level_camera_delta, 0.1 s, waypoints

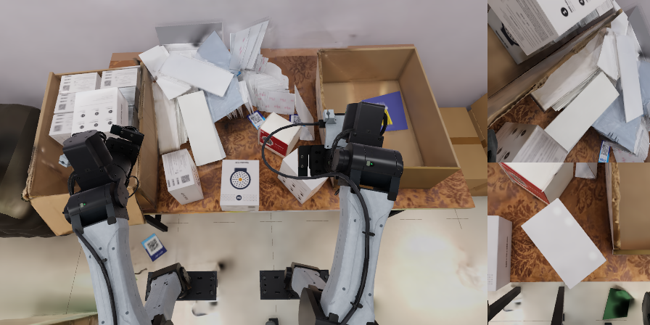R 180 567 259, -1 89 45, 100 0 2, 98. L -299 571 296, -20 61 76, 42 -65 63, 98. Camera 881, -1 91 41, 100 1 0

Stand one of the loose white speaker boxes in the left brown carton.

L470490505523472483500
